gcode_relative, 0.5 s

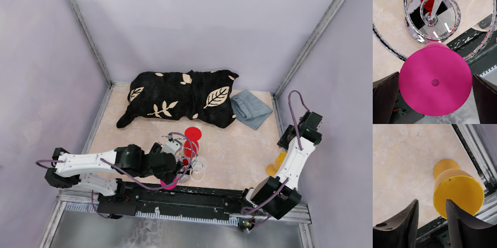R 231 -459 216, 39 -27 -88, -56 -83 0, 34. L 81 65 238, 47 -38 -80, -59 -81 5, 88. Camera -179 -30 1000, 54 3 -84, 8 -100 1

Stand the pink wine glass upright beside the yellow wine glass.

T1 G91 G1 X0.7 Y24.5 Z8.3 A3.9 B-3.2 C1.1 S33.6
T2 G91 G1 X-5.6 Y-2.0 Z16.0 A-1.7 B-0.3 C1.0 S61.8
